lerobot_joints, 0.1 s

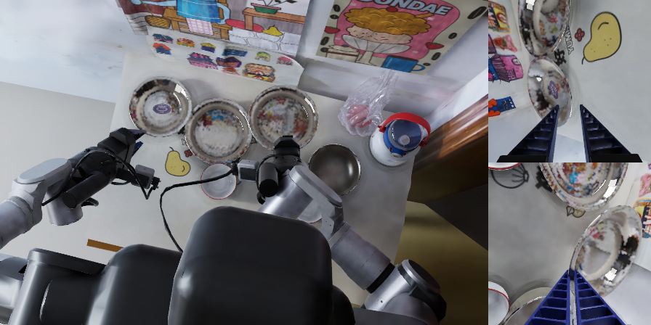R joints -24 -20 53 -93 1 68 -130, 360 -58 80, 45 12 -89, 86 23 46, 8. L joints -5 56 -48 -86 -5 2 118, 327 275 53, 57 -37 -74, -73 19 -66, 31. Camera 99 -12 1435, 16 3 -99, 19 -98 0
{"right_j1.pos": -24.4, "right_j2.pos": -20.4, "right_j3.pos": 53.4, "right_j4.pos": -93.5, "right_j5.pos": 1.1, "right_j6.pos": 67.7, "right_j7.pos": -129.9, "right_grip.pos": 8, "left_j1.pos": -4.8, "left_j2.pos": 56.1, "left_j3.pos": -47.7, "left_j4.pos": -85.6, "left_j5.pos": -5.0, "left_j6.pos": 2.4, "left_j7.pos": 117.9, "left_grip.pos": 30}

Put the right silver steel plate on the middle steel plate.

{"right_j1.pos": -25.1, "right_j2.pos": -20.7, "right_j3.pos": 53.9, "right_j4.pos": -95.7, "right_j5.pos": 0.9, "right_j6.pos": 69.9, "right_j7.pos": -129.5, "right_grip.pos": 0, "left_j1.pos": -4.8, "left_j2.pos": 56.1, "left_j3.pos": -47.7, "left_j4.pos": -85.6, "left_j5.pos": -5.1, "left_j6.pos": 2.4, "left_j7.pos": 117.9, "left_grip.pos": 29}
